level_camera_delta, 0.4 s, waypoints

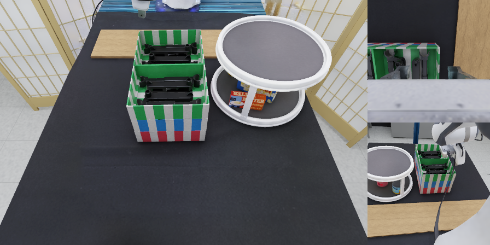R -112 310 625, -17 99 -1, -2 0 100, 61. Camera 566, 0 81 59, 100 0 0

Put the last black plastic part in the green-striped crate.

R498497507501500500518
